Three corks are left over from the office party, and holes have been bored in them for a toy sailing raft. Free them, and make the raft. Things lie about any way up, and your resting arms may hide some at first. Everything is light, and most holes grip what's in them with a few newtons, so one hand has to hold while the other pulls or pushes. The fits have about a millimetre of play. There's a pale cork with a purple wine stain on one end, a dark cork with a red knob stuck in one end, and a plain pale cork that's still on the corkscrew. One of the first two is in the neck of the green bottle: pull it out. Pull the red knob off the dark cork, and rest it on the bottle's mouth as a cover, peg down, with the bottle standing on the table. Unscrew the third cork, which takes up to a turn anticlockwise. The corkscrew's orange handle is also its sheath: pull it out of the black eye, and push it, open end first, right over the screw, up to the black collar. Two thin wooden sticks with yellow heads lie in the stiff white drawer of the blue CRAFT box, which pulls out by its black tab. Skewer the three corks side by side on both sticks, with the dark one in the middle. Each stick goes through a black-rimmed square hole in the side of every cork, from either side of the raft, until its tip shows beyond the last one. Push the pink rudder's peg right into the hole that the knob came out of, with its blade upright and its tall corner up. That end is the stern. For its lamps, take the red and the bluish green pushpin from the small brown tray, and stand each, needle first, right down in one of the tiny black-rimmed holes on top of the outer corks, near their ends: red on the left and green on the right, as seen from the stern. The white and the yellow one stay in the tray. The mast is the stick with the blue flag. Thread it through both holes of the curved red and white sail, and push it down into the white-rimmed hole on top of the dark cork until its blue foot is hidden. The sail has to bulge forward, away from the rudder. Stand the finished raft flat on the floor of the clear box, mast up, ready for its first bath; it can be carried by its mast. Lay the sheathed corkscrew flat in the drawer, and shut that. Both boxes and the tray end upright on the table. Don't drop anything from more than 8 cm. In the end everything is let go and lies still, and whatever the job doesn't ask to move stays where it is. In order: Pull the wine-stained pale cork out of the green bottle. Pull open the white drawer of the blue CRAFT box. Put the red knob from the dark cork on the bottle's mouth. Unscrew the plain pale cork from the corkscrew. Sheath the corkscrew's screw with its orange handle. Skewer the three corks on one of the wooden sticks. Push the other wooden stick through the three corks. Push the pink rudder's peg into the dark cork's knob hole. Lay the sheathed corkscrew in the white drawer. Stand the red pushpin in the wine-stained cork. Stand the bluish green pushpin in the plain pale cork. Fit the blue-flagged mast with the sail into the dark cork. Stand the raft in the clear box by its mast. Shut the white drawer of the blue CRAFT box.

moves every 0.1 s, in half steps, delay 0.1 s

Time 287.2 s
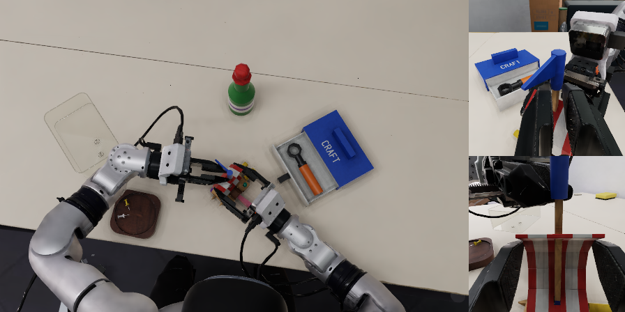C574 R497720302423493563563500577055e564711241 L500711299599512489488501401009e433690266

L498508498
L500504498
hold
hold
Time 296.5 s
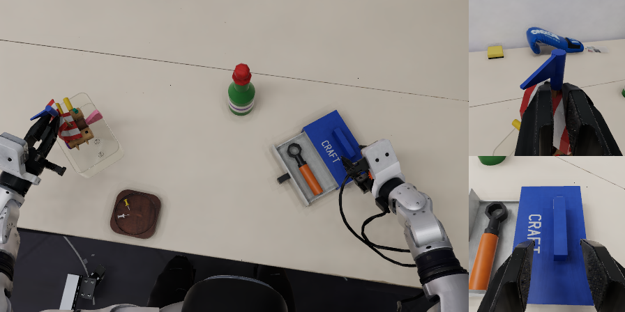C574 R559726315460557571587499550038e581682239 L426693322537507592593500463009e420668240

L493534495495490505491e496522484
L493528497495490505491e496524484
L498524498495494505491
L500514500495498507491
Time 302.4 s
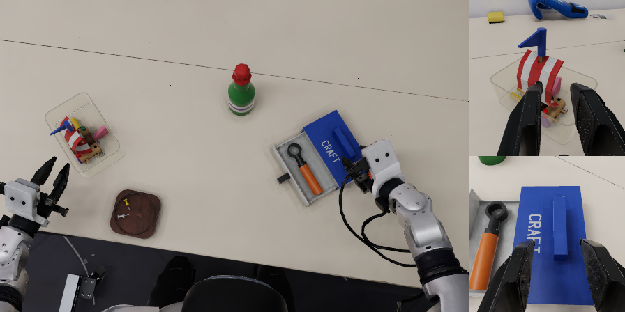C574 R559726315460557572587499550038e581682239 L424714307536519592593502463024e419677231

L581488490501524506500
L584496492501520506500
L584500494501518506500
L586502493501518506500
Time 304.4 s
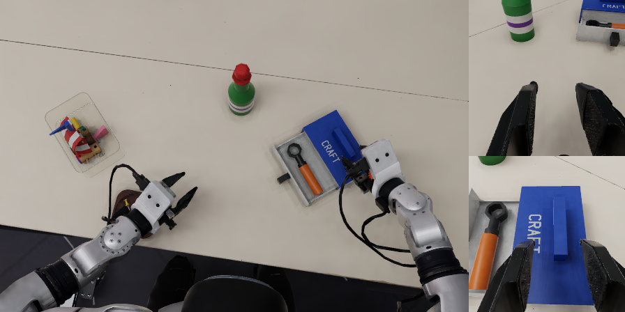C574 R559726315460557572587499550038e581682239 L483723300566536566569504428032e421687241

L558512493497510505500
L558512493499512504500
L566512496499514504500
L585512498497516505500
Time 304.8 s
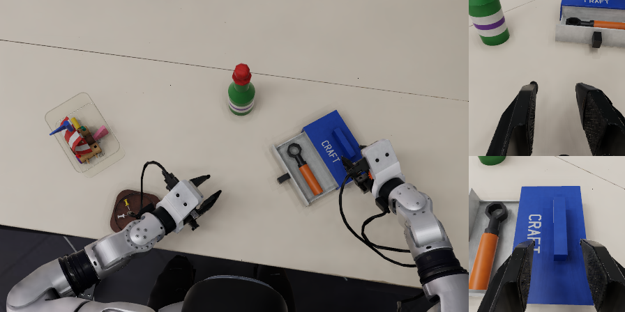C574 R559726315460557572587499550038e581682239 L495726299570540560564503423032e425695247

L554512498499510504500
L554514498497512505500
L557512502497514505500
L567506504498516502500
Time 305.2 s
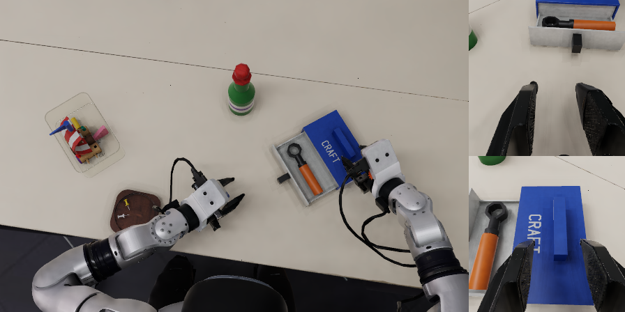C574 R559726315460557572587499550038e581682239 L506730299573544552557502418032e432702253

L553508502497514505500
L537504503498510502500
L533500505500508500500
L529498506500508498500
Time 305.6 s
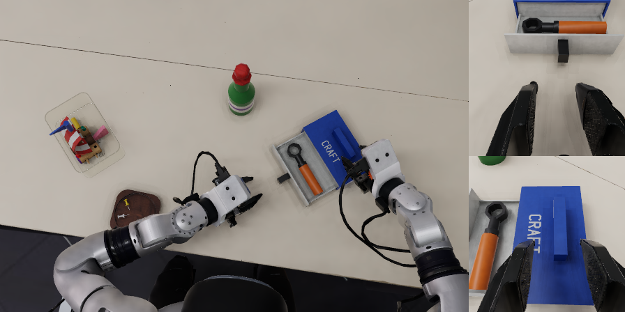C574 R559726315460557572587499550038e581682239 L513733299574548546552502414032e438705260

L530494510502508498500
L526492508502508500500
L527490508502508498500
L526490508502508498500
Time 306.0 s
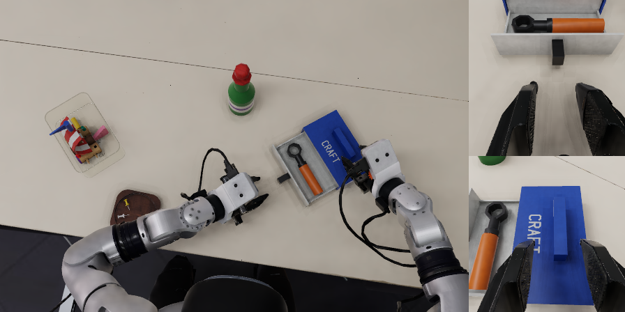C574 R559726315460557572587499550038e581682239 L517735300575551542548501412032e441705262

L526490508502508498500
L524488509504506497500
L519486505504504497500
L513484504505502495500
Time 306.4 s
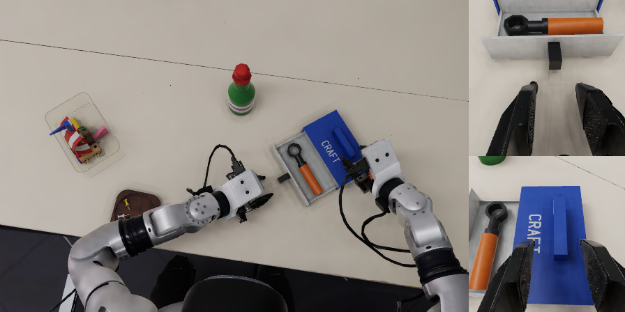C574 R559726315460557572587499550038e581682239 L519736300576552538545500411032e443705264

L513480506505502495500
L513478506507502495500
L513480506505502495500
L511484504505502495500
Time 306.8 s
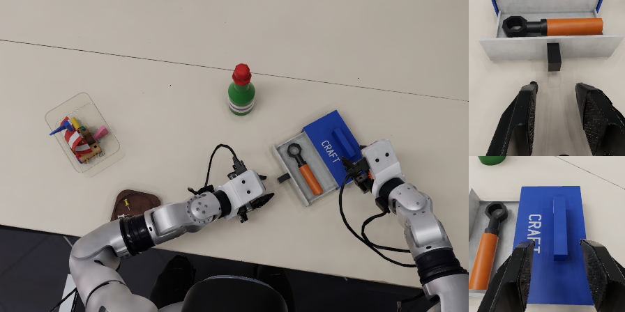C574 R559726315460557572587499550038e581682239 L520736300576552538545500410032e444705264

L508488501
L504492501
L502494502
hold
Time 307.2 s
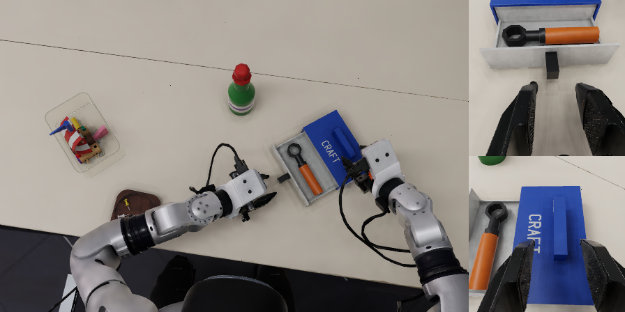C574 R559726315460557572587499550038e581682239 L521734300578550538544500410032e444705265

hold
hold
R496510511 L511508506
R491516520 L520514511
R493518521 L518520515
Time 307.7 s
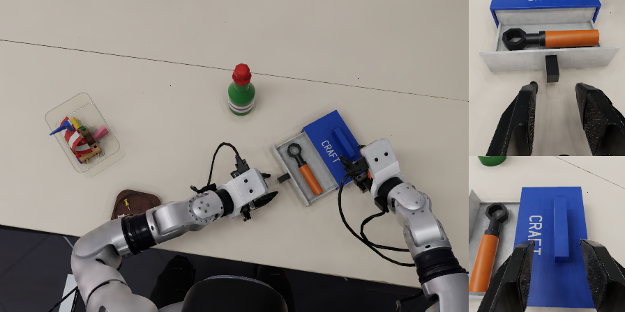C574 R558727316459557572587500550038e581683240 L522734301578550538544500410032e445705265

R496516517497502496500 L512520512499498504500
R496514513 L512516510
R496512513 L511516508
R498512512 L509518509
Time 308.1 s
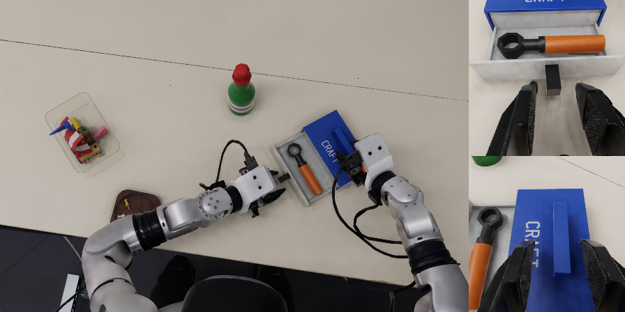C574 R557730319460557572587500549038e579685243 L526737303578550538544500410032e449707267

R496510513 L511514506
R497508509499500496500 L507510507
R497506507 L505508505
R495504507 L505506503
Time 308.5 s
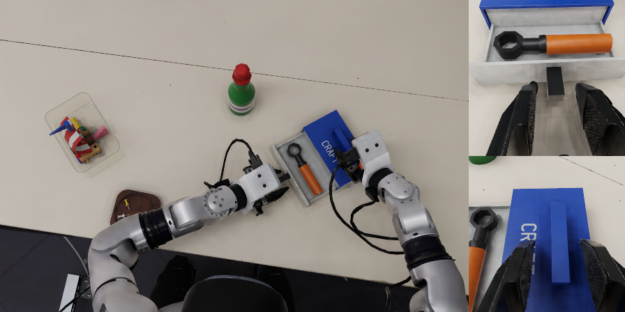C574 R556731321461558572587499548038e578687245 L527738304577551538544500410032e451707267

R495502505500498498462 L502506502498500502468
R497500505500498498462 L500504502498500502468
R498500502500498498476 L500504500498500502482
R498500500500498500488 L499504496498502500488
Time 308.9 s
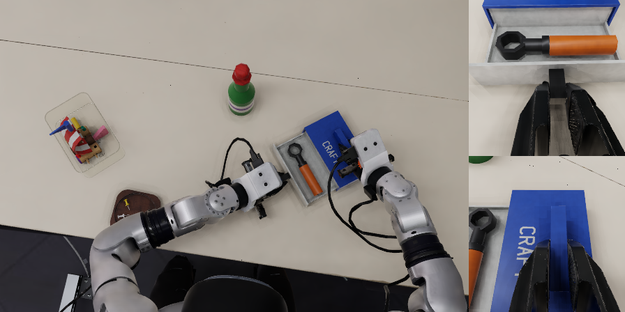C574 R556732321462558572588499548012e578687246 L528739305577551539545501411012e452707267

R496500501500498500488 L499504496498502500488
R496500501500498500488 L500504498498502500488
L500504498
L499504496
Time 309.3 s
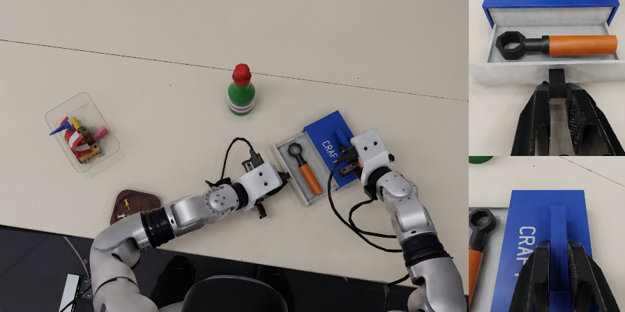C574 R556732321462558572588499548012e578687246 L528739305577551539545501411012e452707267

L499504496
L499502496
L499504496
L499502496
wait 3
R496500499 L517502508
R493500497 L533502515
R493500497 L542504524
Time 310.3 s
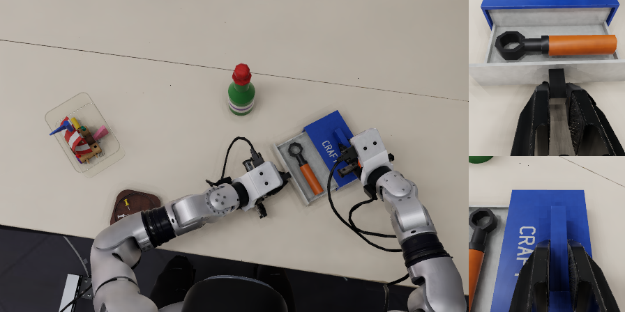C574 R556732322462558572588498548012e578687246 L529739305577551538544501410012e453707268

R493500497 L543504528
R495500497 L540504526
R495502497 L536504523
R495500497 L527504518
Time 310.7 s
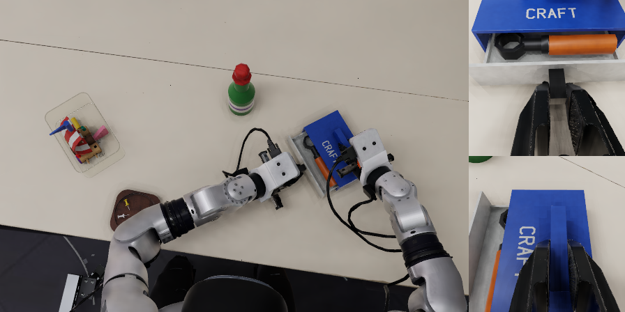C574 R556732321462558572588497548012e578687246 L536739309577551538544500410012e461706271

R495502497 L518502511
R495502497 L514502510
R496502499 L514502510
R496502499 L514504512
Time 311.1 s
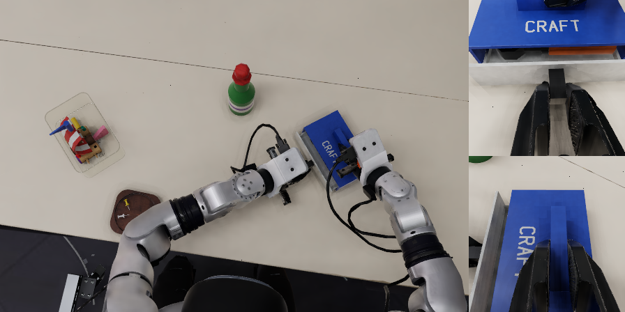C574 R556732321462558572588497548012e578687246 L540739311577551538544500410012e465706272

R496502499 L514504512
R498502498 L514502512
L514502510
L507504509
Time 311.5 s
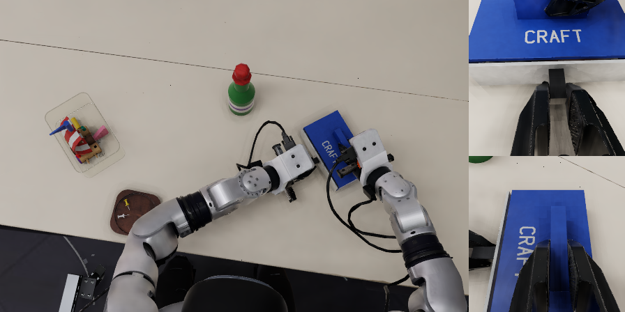C574 R556732321462558572588497548012e578687246 L543739313577551538544500410012e468705273

L503504506
R495502497 L501502504
R493500497 L501502504
R493500497 L501502504
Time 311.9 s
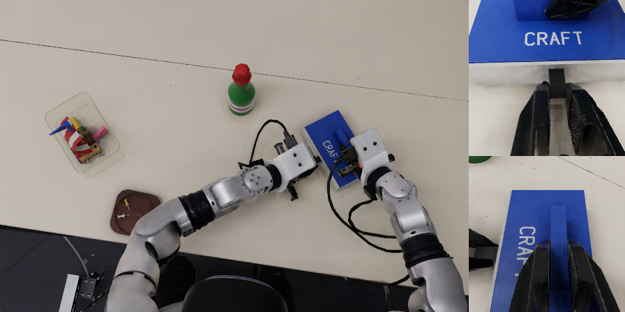C574 R556732321463558572588497548012e578687246 L543739313578551537543499410012e469704273

R495502497 L501502504
R496502499 L501502504
R494502499 L501502504
R496502499 L501502504
R496502499 L501502504
R496500499 L501502504
R496500499 L501502504
R496500499 L501502504
R498500498500498500524 L498502502502496502522
